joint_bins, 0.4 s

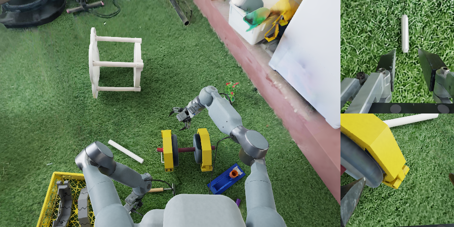R joints 5 83 -50 32 12 32 -70, 571 66 262, -19 59 -78, 72 63 30, 100. L joints -3 -59 119 -91 56 -32 33, 117 302 22, -36 27 -89, 59 81 0, 28. Camera 63 58 1472, 43 2 -90, 3 -100 -1

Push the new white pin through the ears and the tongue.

128 128 128 128 128 128 128 254 127 121 140 131 125 138 121 69
